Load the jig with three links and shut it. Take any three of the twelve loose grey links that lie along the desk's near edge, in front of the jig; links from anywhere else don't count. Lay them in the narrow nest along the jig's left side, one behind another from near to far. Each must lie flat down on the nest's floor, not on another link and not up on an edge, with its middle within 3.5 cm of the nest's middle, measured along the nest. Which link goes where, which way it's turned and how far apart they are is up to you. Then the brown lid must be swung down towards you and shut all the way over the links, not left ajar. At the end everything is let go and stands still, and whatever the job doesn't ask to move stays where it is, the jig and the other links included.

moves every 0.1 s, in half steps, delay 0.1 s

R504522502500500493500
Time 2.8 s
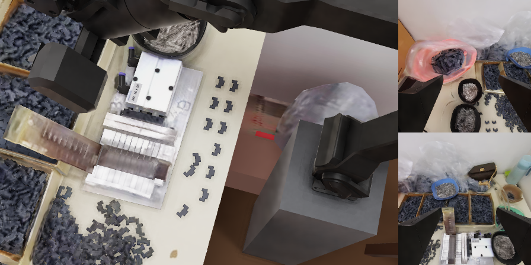C573 R460620317427565519526502596087 L432622213426563521527499596086

R519578506496502473500
R545646505491500453500
R577692501485500434500
R610708493483500424500
R635692479480500421500
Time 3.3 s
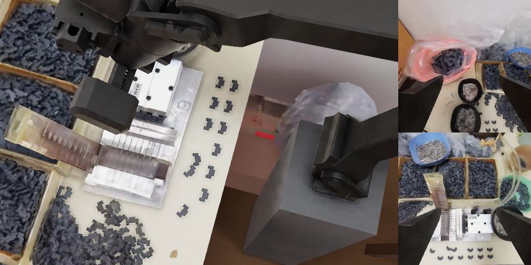C573 R472651318455588514528499596087 L432622213426564521527499596086

R642658472479498429500
R627612471481498442500
R582564481487498465500
R533522491495500486500
R506504498
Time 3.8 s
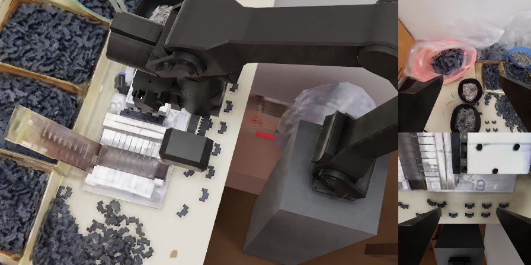C573 R500681312501600499527501596087 L432622213426564521527499596086

hold
hold
hold
R501506502500500500460
R501510502500500503460
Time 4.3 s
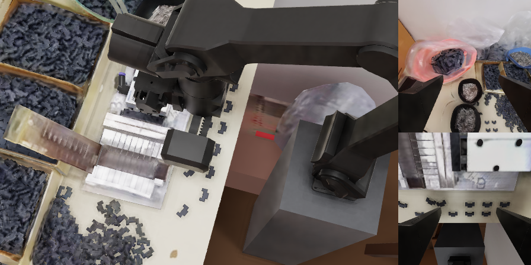C573 R500681312501600499526501596079 L432622213426564521527499596086

R504514502500498503460
R504514502500498500478
R506512501
R504510502
R503510500
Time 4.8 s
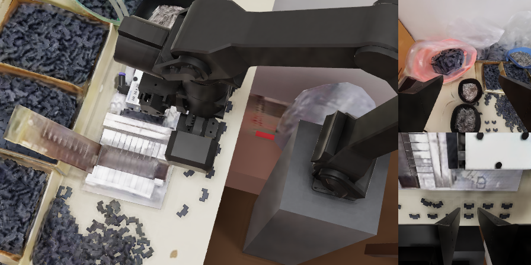C573 R501684313501600499526501597026 L432622213426564521527499596086

R503508500501500502500
R503508500
R502508499
R500508500
R500510500
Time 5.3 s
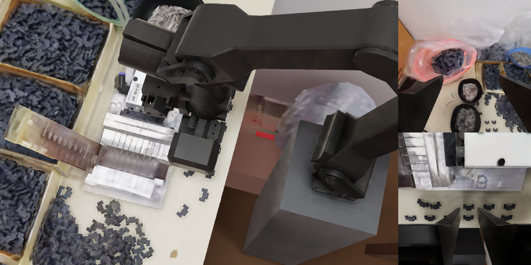C573 R501686312500600499526501597026 L432622213426564521527499596086

R500510500
R500510500
R501510502
R502510499
R500506500
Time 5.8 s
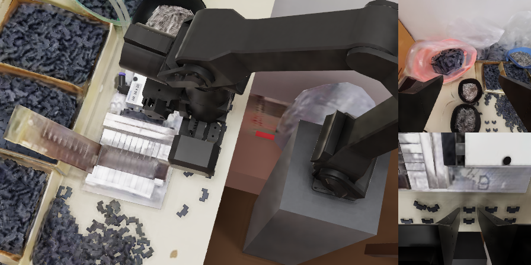C573 R501688312500600499526501597026 L432622213426564521527499596086

hold
hold
hold
hold
R500500500500500500486
R500500500500500500486
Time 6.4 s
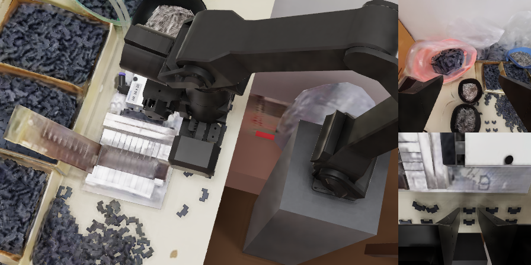C573 R501688312500600499526501597018 L432622213426564521527499596086

R500500500500500500494
hold
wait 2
R500488500
R500476500
R498468501
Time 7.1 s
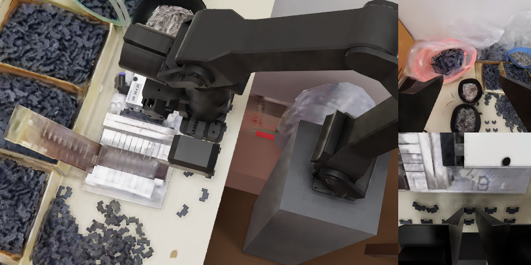C573 R501687313500600500526500597015 L432622213426564521527499596086

R500470500
R498470501
R500470500
R500468500
R500480500
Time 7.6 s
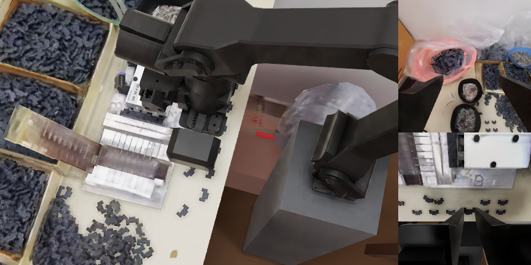C573 R501679313501600500526500597015 L432622213426564521527499596086

R498492501
hold
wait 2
R497498500500496500500
R490498497501488502500
R479500495501476502500
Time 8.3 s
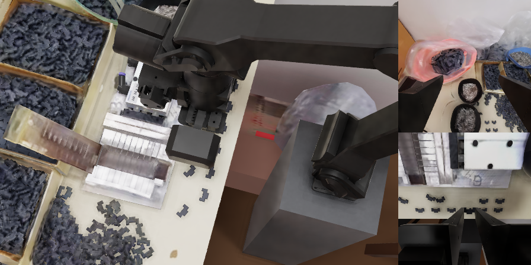C573 R501678313500600500523500597015 L432622213426564521527499596086

R470500492501462502500
R460498492504450502500
R453500487504442502500
R447502481505436504500
R444502476505430504500
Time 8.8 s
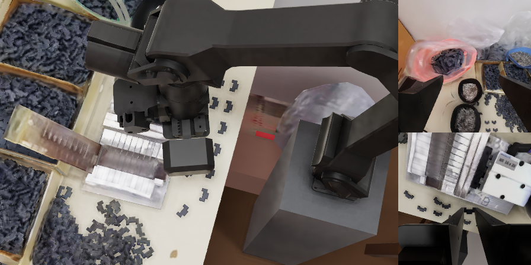C573 R492678310498600501486499599015 L432622213426564521527499596086

R441502473507428503500
R441504469507426503500
R441506466508426504500
R443508462507428503500
R448508461507434503500
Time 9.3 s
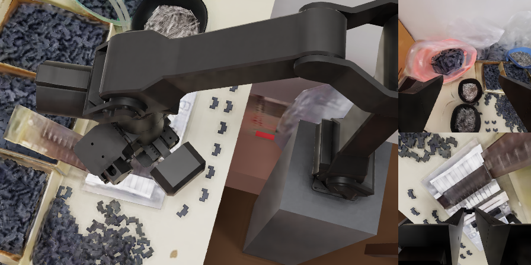C573 R477679301494600503430494571015 L432622213426564521527499596086

R453506462507440503500
R460508465507446503500
R469508470507456503500
R478506476504468502500
R488502487503480500500
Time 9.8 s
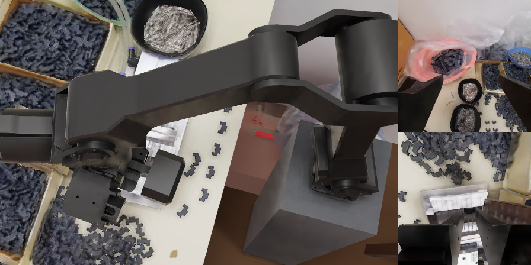C573 R467681292491599504405490531015 L432622213426564521527499596086

R494500495502492499500
hold
hold
hold
hold
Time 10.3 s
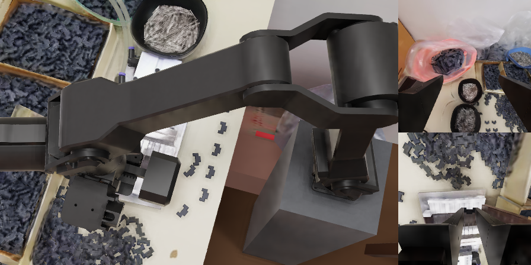C573 R466681291491599504404490525015 L432622213426564521527499596086

R498504501
R498508501
R500510503498500501500
R499510506
R498508504
R500508500
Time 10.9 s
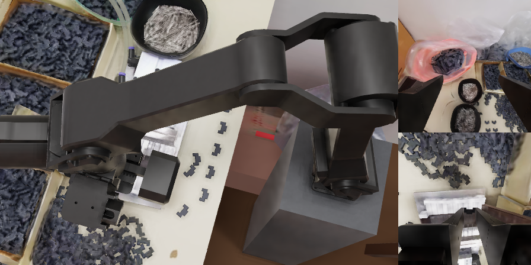C573 R466683292490599504404489526015 L432622213426564521527499596086

R502510499
R502510499
R503506500
hold
hold
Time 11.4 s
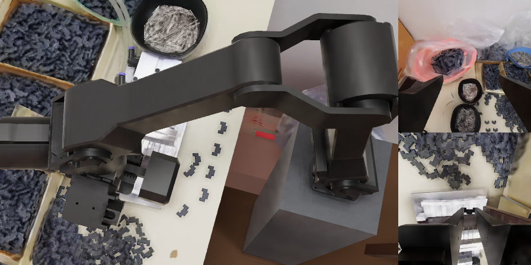C573 R466685292490599504404489526015 L432622213426564521527499596086

hold
hold
R500500500500502500512
R499500498500500500512
R500500500500500500507
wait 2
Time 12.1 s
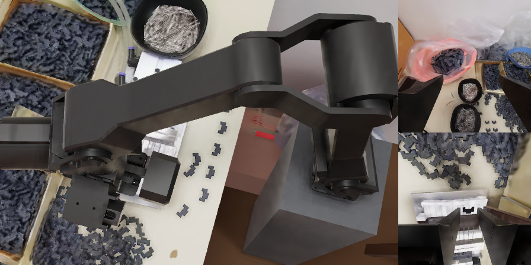C573 R466685292490599504404489526026 L432622213426564521527499596086

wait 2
R500488500
R500476500
R497468500
R497470500
R498470501
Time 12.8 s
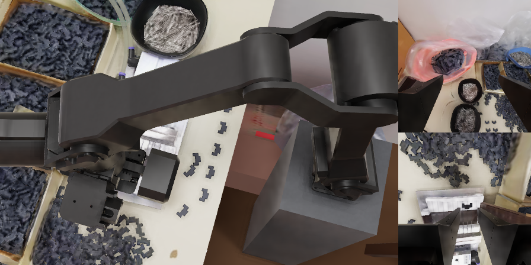C573 R466680292490599504404489526026 L432622213426564521527499596086

R500470500
R500470500
R500480500
R500492500
hold
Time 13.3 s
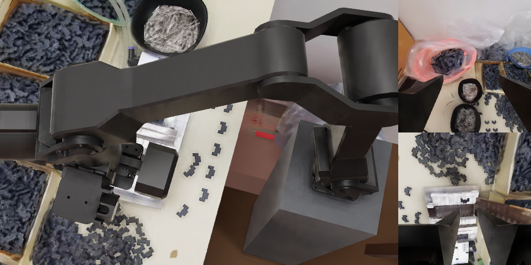C573 R466674292490599504404489526026 L432622213426564521527499596086

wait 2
R502500506498504501500
R511502519497518500500
R524506537496536498500
R538508549495552496500
R549510558493564497500
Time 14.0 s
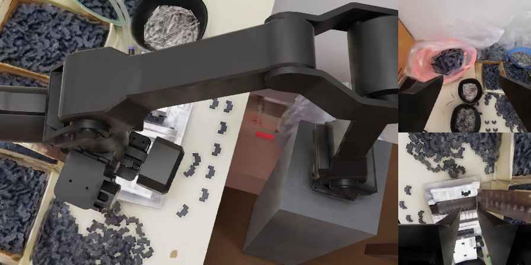C573 R470675299492600504412491546026 L432622213426564521527499596086

R558514564493576497500
R569516566492584496500
R575516560492586496500
R579518552492588496500
R579520545492586496500
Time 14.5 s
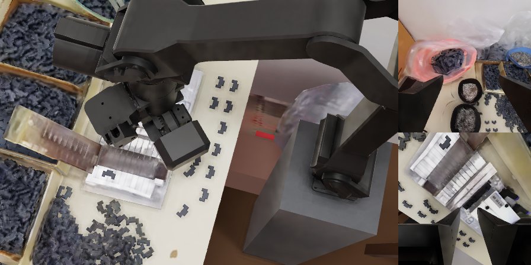C573 R485678313496600503457496590026 L432622213426564521527499596086

R574520535492580496500
R566518524494572495500
R555514515495560496500
R541512510496546498500
R525506507499526498500
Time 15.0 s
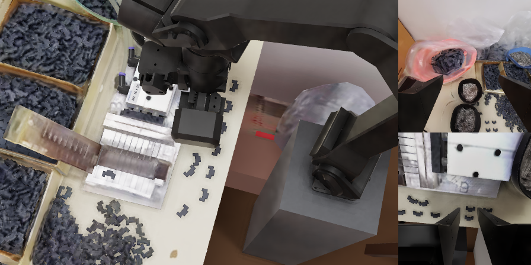C573 R501682321500600499519501598026 L432622213426564521527499596086

R511502502500510500500
hold
hold
hold
hold
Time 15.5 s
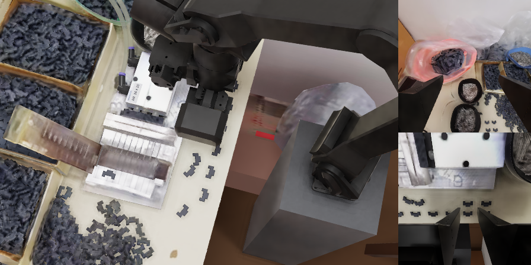C573 R504682321500600499527501596026 L432622213426564521527499596086

R500506500
R500510500
R499512498
R499512498
R500510500
R500510500
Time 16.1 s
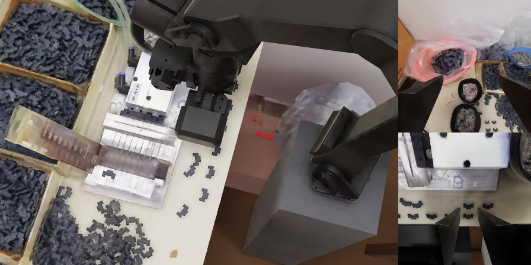C573 R504684321500600499526501597026 L432622213426564521527499596086

R500510500
R500510500
R500508500
R500510500
R500510500
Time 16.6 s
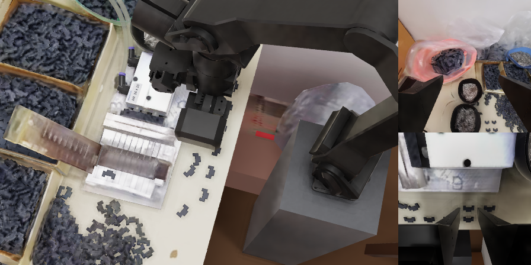C573 R503687321500600499526501596026 L432622213426564521527499596086

R500510500
R499510498
R502508499
hold
hold
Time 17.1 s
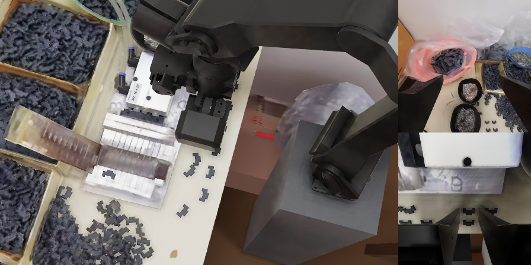C573 R503688321500600499526501596026 L432622213426564521527499596086

hold
hold
R499500498500500500485
R500500497499500498485
R500500500500500500495
hold
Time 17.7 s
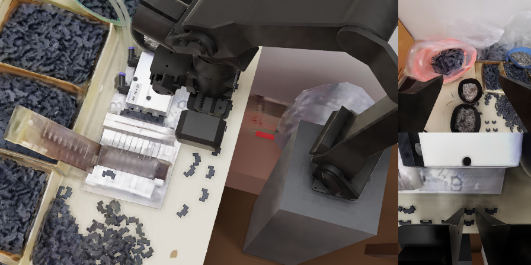C573 R504688321500600499526501597015 L432622213426564521527499596086

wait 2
R500488500500500500507
R500476500
R498468501
R498468501
R498478501
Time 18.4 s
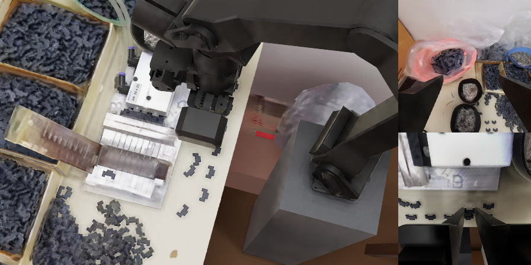C573 R504684321500600499526501596015 L432622213426564521527499596086

R498480501
R498474501
R498468501
R500470500
R498478501
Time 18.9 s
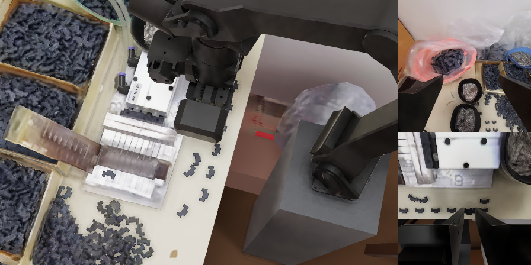C573 R504678321500600499526501597015 L432622213426564521527499596086

R498490501
hold
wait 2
R494500499500494500500
R487500495501482502500
R470500489503464500500
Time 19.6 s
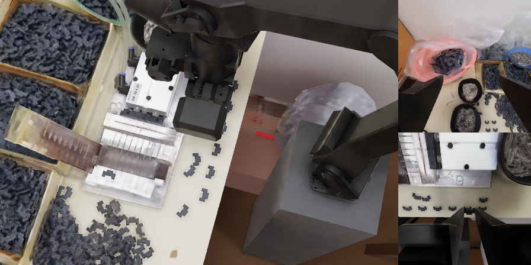C573 R503676321500600499523501597015 L432622213426564521527499596086

R457502481504448502500
R447504474504434502500
R440508464504424502500
R434508456505418504500
R433510447507414503500
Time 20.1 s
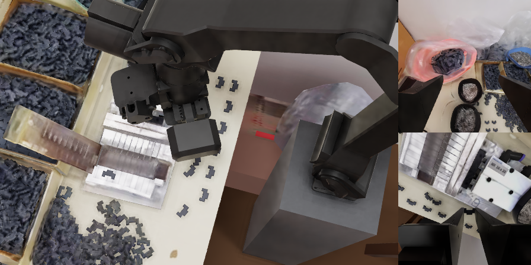C573 R489678312498600501464498593015 L432622213426564521527499596086

R434510442507412503500
R439512435507414503500
R448512434505420504500
R456512438505430504500
R463510445505440504500
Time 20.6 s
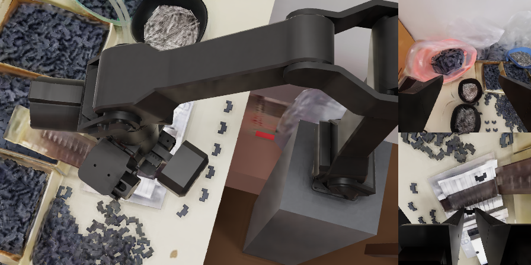C573 R476681298495600502415494552015 L432622213426564521527499596086

R474508457504454502500
R486504473503474500500
R493500490501490502500
hold
hold
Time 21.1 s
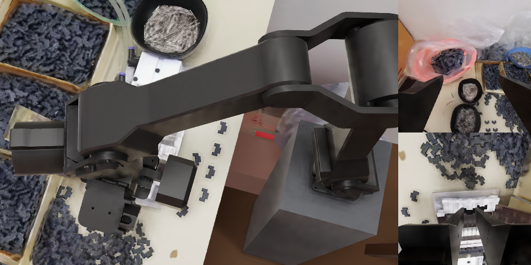C573 R472682290493600502404492526015 L432622213426564521527499596086

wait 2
R500504500
R500506500
R500510500
R500510500
R501512502
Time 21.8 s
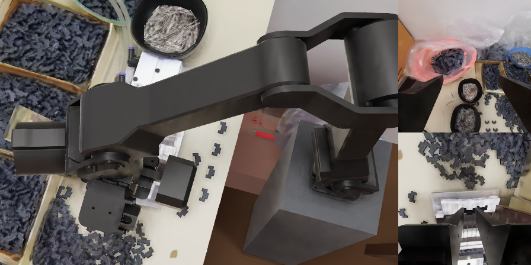C573 R472683290492600502404492526015 L432622213426564521527499596086

R500510500
R500506500
hold
hold
hold
R500500500500500500514
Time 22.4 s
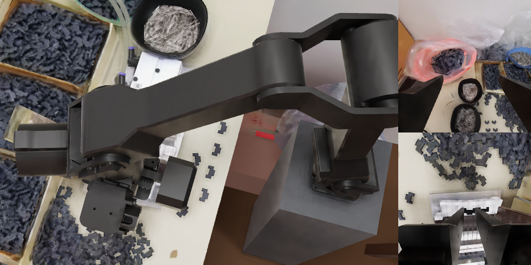C573 R472685290492600502404492526015 L432622213426564521527499596086

R500500500500500500512
R500502500502500499506
hold
hold
hold
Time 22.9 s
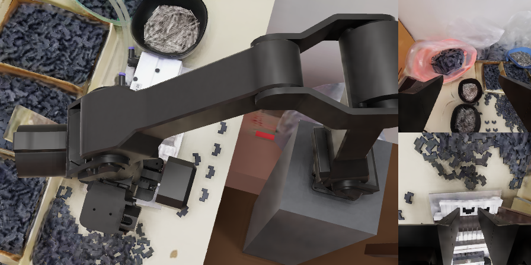C573 R472685290493600503404492526027 L432622213426564521527499596086

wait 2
R502488499
R500476500
R500468500
R501470502
R500480500
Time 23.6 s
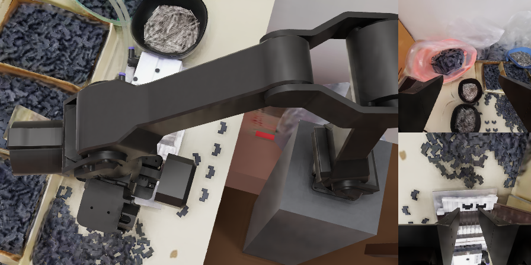C573 R472680290493600503404492526027 L432622213426564521527499596086

R500480500
R500474500
R500468500
R500470500
R500480500
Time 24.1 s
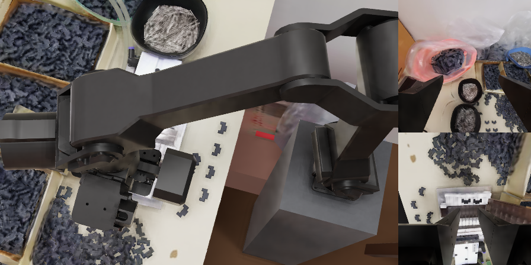C573 R472673290493600503404492526027 L432622213426564521527499596086

R500492500
hold
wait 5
R503502508497506500500
R510504527497522500500
R524510557496546498500
